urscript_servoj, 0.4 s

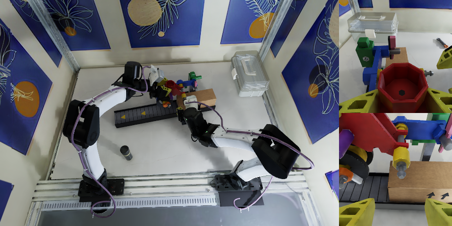R joints 48 78 33 18 33 15, 322 -95 153, 90 17 -39, 19 -98 1, 49. L joints -23 108 78 -1 54 27, 403 -13 218, 15 -94 -31, -99 -16 0, 40. Camera -196 -23 941, 53 1 -85, -3 -100 -3
servoj([0.8313, 1.3615, 0.5721, 0.3217, 0.5814, 0.2694]) # right
rq_move(119) # right
servoj([-0.3959, 1.8907, 1.3609, -0.0115, 0.9392, 0.4703]) # left
rq_move(144) # left

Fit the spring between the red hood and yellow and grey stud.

rq_move(118) # right
servoj([-0.3912, 1.8819, 1.2758, 0.1605, 0.9493, 0.3958]) # left
rq_move(153) # left
